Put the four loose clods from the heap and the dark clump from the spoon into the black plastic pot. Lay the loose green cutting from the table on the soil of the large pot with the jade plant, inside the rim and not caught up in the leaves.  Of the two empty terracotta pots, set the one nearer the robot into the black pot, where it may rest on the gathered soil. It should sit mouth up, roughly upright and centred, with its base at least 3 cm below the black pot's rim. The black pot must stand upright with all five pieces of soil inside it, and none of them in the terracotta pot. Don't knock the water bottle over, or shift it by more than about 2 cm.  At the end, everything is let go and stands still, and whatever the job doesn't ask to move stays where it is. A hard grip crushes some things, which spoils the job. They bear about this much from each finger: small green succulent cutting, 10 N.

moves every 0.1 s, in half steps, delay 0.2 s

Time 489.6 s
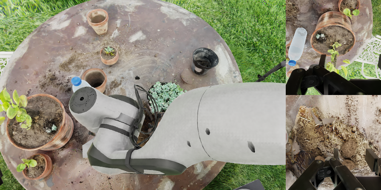C565 R472690294509600499401509494052e560560258 L411616254484588545407501464089e478573120

R510546520506504487500
R509534518508502490500
R507518517509502492460
R504510514508502494460
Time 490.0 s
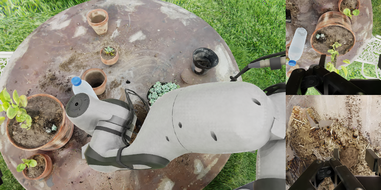C565 R472701294515599497401515494052e554566262 L411616254484588545407501464089e478573120

R504504514508502494460
R502502513508502496460
R504502514508502496468
R504502514508502496469
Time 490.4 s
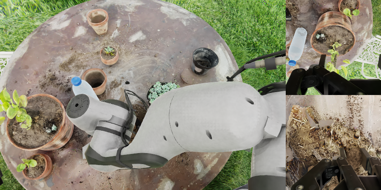C565 R472701294516599497401515494032e553567263 L411616254484588545407501464089e478573120

R503502511506502496469
R502502507
R503502505
R503502503
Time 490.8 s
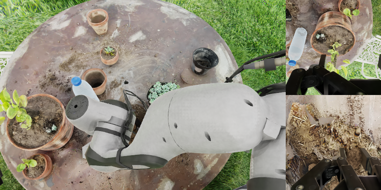C565 R472701295516599500401516495032e552567262 L411616254484588545407501464089e478573120

R504502501
R509460505498502499490
R513418511497506501490
R532386525496510505490
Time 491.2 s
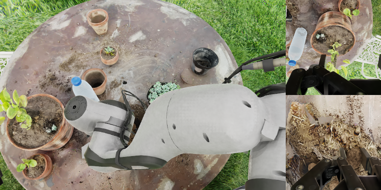C565 R472701296517599501402517496032e553567262 L411616254484588545407501464089e478573120

R550366533493514508490
R573362541490514511490
R589370544489514513490
R603384546489514513490
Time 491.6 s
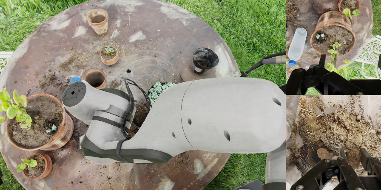C565 R474687303515599499401515503032e559562260 L411616254484588545407501464089e478573120

R609394546489514513490
R604416541488514511490
R596434536488512511490
R587450531490510511490
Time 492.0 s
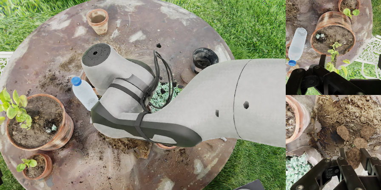C565 R485673314511599495401511511032e568556257 L411616254484588545407501464089e478573120

R582464531490508511490
R582472533491508510490
R582478533491508510490
R581484535490508511490
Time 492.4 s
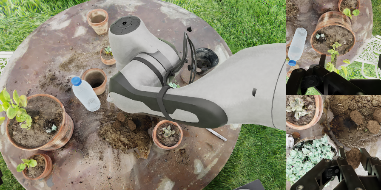C565 R499666324507599491402508518032e575552256 L411616254484588545407501464089e478573120

R579488536490508511490
R579492536490508511490
R579496536490510511490
R576500538490510511490
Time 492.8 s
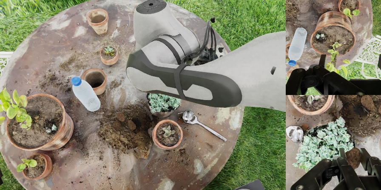C565 R509665333504599488403507523032e578552257 L411616254484588545407501464089e478573120

R572504538490510511490
R569510540490508511490
R566514543490508511490
R563518546489508513490
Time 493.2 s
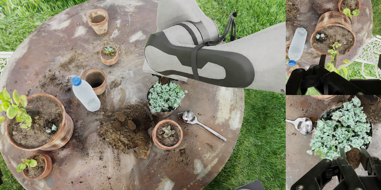C565 R521665341501599485404505529032e581552259 L411616254484588545407501464089e478573120

R559520551489510513490
R558520555489510513490
R555522556490510511490
R555522556490508511490
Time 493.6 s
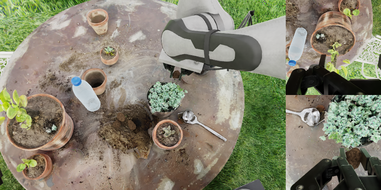C565 R533668349497598482406504535032e583553263 L411616254484588545407501464089e478573120

R553522557489508513490
R553522557489508513490
R554522560489510513490
R553524562489510513490
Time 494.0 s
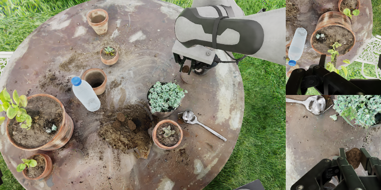C565 R544672358494597478408503540032e584557270 L411616254484588545407501464089e478573120

R553524564489510513490
R553524564489510513490
R552524566489508513490
R547522562491508514490
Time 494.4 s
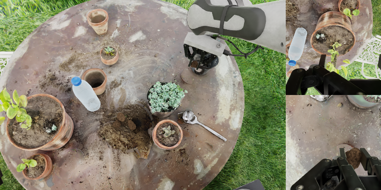C565 R554676367491596475411503546032e585561277 L411616254484588545407501464089e478573120

R531516548494506513490
R522514541496504511490
R516512535496502511490
R515508532497500509490
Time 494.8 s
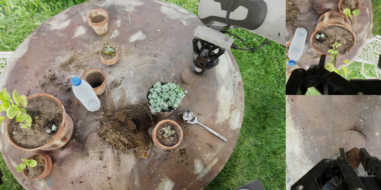C565 R564680375488595472413503550032e587567285 L411616254484588545407501464089e478573120

R513506530497500509490
R511506525499500510490
R508504521499500510490
R505502516499500510490
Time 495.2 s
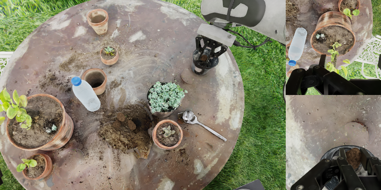C565 R567682379487595471414504551032e588571289 L411616254484588545407501464089e478573120

R503500516498500512490
R504500514498500512490
R502500513499500510490
R499498510499500510490
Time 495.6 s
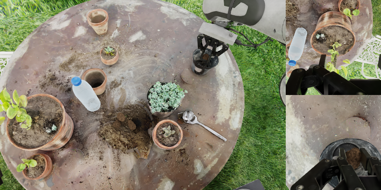C565 R570684381487595471414504551032e589573291 L411616254484588545407501464089e478573120

R496498507501498511490
R494496504501498511490
R493494502501498511490
R493494502501500511490
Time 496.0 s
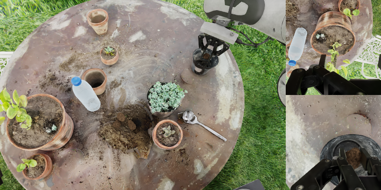C565 R571685383487595470414504551032e589574292 L411616254484588545407501464089e478573120

R493494502501500511490
R493494502501500511490
R495494503499500508490
R496496501
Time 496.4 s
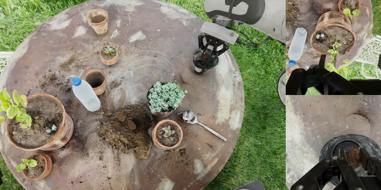C565 R571684383486594470414503551032e589574292 L411616254484588545407501464089e478573120

R494496498
R494498498
R494500498
hold
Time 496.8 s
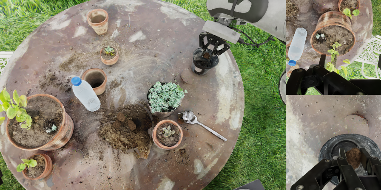C565 R570684383483594470414500551032e590574292 L411616254484588545407501464089e478573120

hold
hold
hold
hold
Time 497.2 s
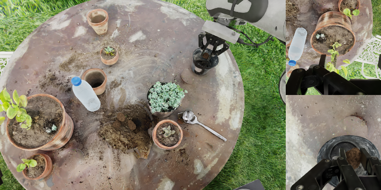C565 R570684383482594470414500551032e590575293 L411616254484588545407501464089e478573120

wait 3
R500530500
R501560498
R501582498
R501588504
R500586506
R499566508506500502490
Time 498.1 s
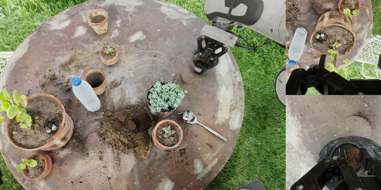C565 R570690382483593468414502551032e590577294 L411616254484588545407501464089e478573120

R499548510506500502490
R499526510508500503514
R498512512508500503507
R498504512508500503507
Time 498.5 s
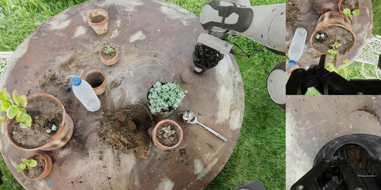C565 R570701381483593467414503551032e589581297 L411616254484588545407501464089e478573120

R499504510508500503500
R499504510508498503500
R499504508506498502500
R499504504
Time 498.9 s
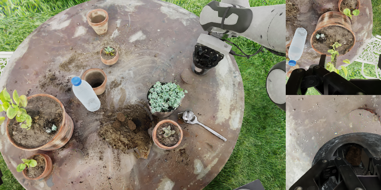C565 R570701382483593468414502551039e589582298 L411616254484588545407501464089e478573120

hold
R501504498
R501504496
R501458496
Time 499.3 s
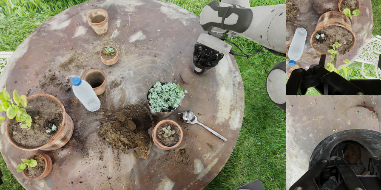C565 R570701383483594470414500551039e589582298 L411616254484588545407501464089e478573120

R499414496
R479384480504496499516
R457366457505492497516
R440384434505490497514
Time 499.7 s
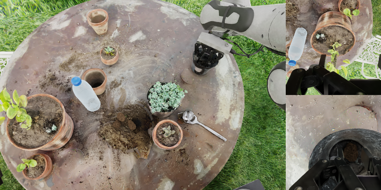C565 R570698384482594471414499550040e589580296 L411616254484588545407501464089e478573120

R433410415504488495505
R435436409503490492500
R440452413505490491500
R444460421508492490500
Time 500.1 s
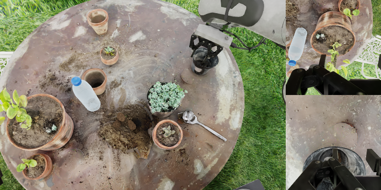C565 R558681378482595474411495545055e587569287 L411616254484588545407501464089e478573120

R445462423509492490500
R445462425509492490500
R443462424509492490500
R444462427509492490500
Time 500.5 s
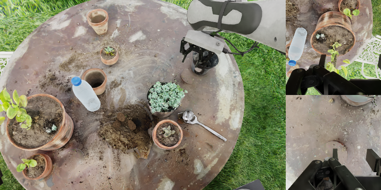C565 R548678370483596476409494540055e585563280 L411616254484588545407501464089e478573120

R443464429509492490500
R443466429509492490500
R445468431511492491500
R443470431511492491500
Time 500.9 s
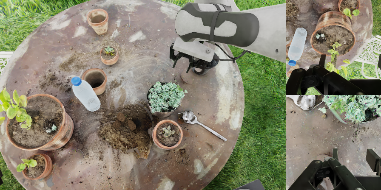C565 R537674360486597479406494535055e583558272 L411616254484588545407501464089e478573120

R443470431511492491500
R442470433511492491500
R442472434511492491500
R442476434511492491500
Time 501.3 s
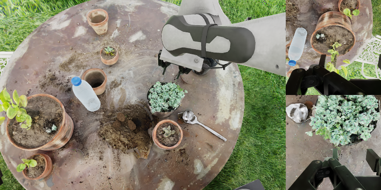C565 R524671350488598482404493528055e582555265 L411616254484588545407501464089e478573120

R443478437511492491500
R441482436511492491500
R440486438511492491500
R440488438511492491500
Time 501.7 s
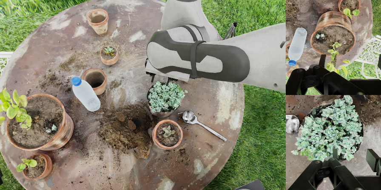C565 R514669341490598485403494523055e580553260 L411616254484588545407501464089e478573120

R440494440511492491500
R439498442511492491500
R438502444513492494500
R440510445513492494500
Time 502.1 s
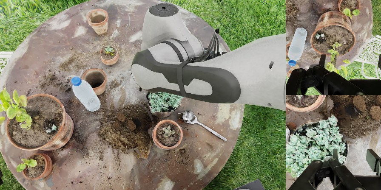C565 R502669331493599489401495516055e578552257 L411616254484588545407501464089e478573120

R442520447513492494500
R441526449511492491500
R440536453511492491500
R437544456511492493500
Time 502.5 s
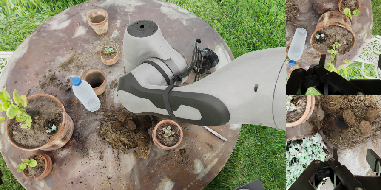C565 R493670322495600492401496511055e575552255 L411616254484588545407501464089e478573120

R435548460511492493500
R456536475508496494500
R460530481506498494500
R462524487506498496500
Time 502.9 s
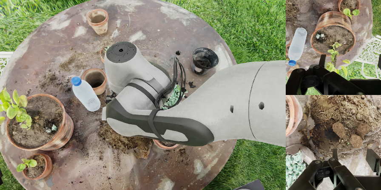C565 R484677314497600496400497505055e571554256 L411616254484588545407501464089e478573120

R459520489506500496500
R459520491506500496500
R463518492506500496500
R467514498506500496500
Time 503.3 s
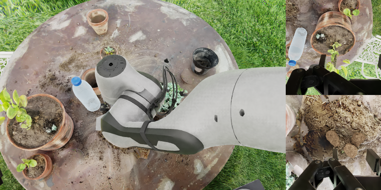C565 R479681309498600497400498503055e568556257 L411616254484588545407501464089e478573120

R472512501506500496500
R477508505506502496500
R477506505505502497500
R477506505
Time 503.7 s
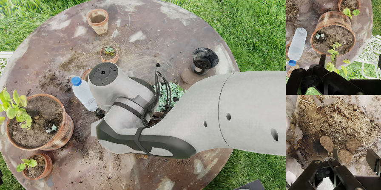C565 R475684306499600498400499501055e565557257 L411616254484588545407501464089e478573120

R478506503
R480506504
R483504507
R486502510
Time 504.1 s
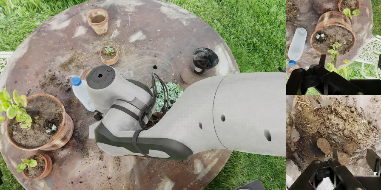C565 R474685306499600498400499501055e564558258 L411616254484588545407501464089e478573120

R488500511503502497500
R490498511503502497500
R491498510
R496500505
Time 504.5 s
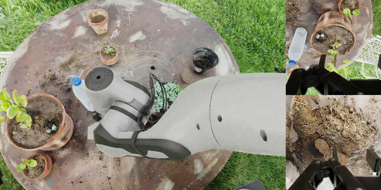C565 R473685306499600499400499501055e563558258 L411616254484588545407501464089e478573120

hold
R506500500
R508498501
R506496500
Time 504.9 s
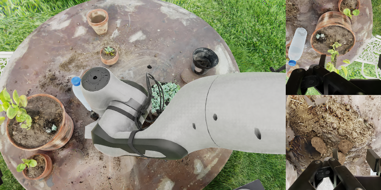C565 R471685306499600500400499502055e562559259 L411616254484588545407501464089e478573120

R504496499
R503498499
hold
hold
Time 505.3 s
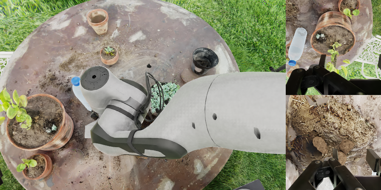C565 R472685307500600499400500502055e562559259 L411616254484588545407501464089e478573120

hold
R503522505500514500500
R501546509500528500500
R501566509500532500500
R495578509501528503500
R489574509503518503500
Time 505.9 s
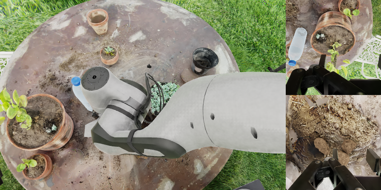C565 R473687307501600499400502509055e561560259 L411616254484588545407501464089e478573120

R487566506503510505500
R485552506503506505500
R485540506503504505500
R485526508503502505460
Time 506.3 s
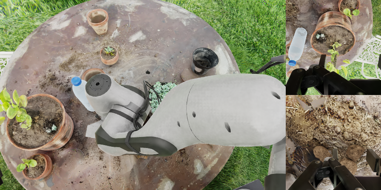C565 R474697307503600499402503518055e557563262 L411616254484588545407501464089e478573120

R485516508502502507460
R485508508502500507460
R487506506502500507460
R488506504503500505467
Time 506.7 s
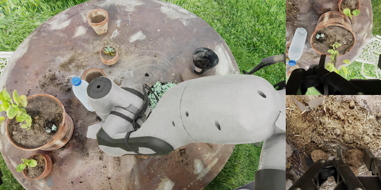C565 R473700307503600499402503519039e556565263 L411616254484588545407501464089e478573120

R488508504503500505468
R491508503503500505468
R495506503501500503468
R497506501
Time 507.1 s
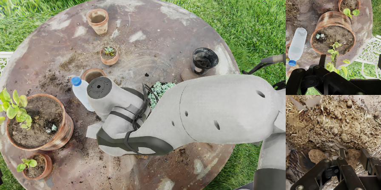C565 R472700308501600499402502519033e556565263 L411616254484588545407501464089e478573120

R500506500
R500504500
R500504500
R504462501501496503490
R509418505501490503490
R530386523504478506490
R555360539504468508490
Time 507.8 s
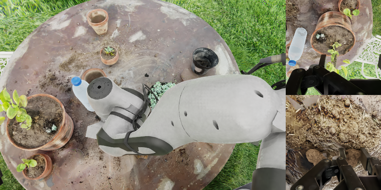C565 R471700308500600500402500519033e556565263 L411616254484588545407501464089e478573120

R589364550504462506490
R613376552503460505490
R617400543501462503490
R610420532499464502490
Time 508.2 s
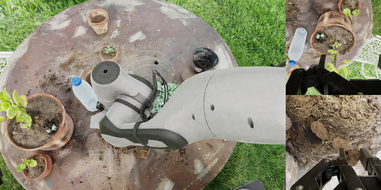C565 R477683320494600506400494503033e565559260 L411616254484588545407501464089e478573120

R597434524499466502490
R592442522499468502490
R589446523499468502490
R588448527501470504490
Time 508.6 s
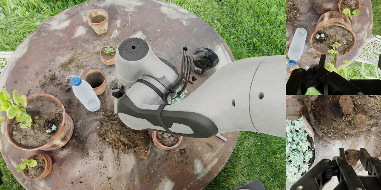C565 R488675329492599508401493489033e573554257 L411616254484588545407501464089e478573120

R589452529501470504490
R590456534503470505490
R589458536503470505490
R587462537504470506490
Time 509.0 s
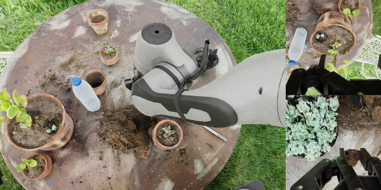C565 R499671337489599508403492475033e578551255 L411616254484588545407501464089e478573120

R584466538504468506490
R582470538506470506490
R582476540506470506490
R581480541508470507490
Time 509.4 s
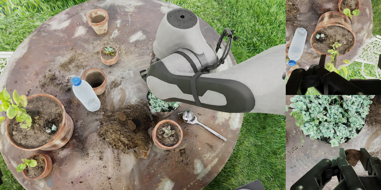C565 R511667346487599509408492462033e582550254 L411616254484588545407501464089e478573120

R579482541508470507490
R579486543508470507490
R576492544508468507490
R574496545508468507490
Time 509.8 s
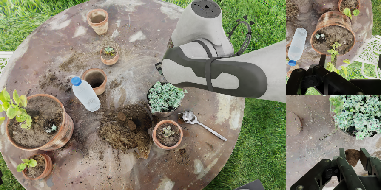C565 R523667355484598511414492450033e585550255 L411616254484588545407501464089e478573120

R571504547508470507490
R568510550508470507490
R565514553510470508490
R563516557510470508490
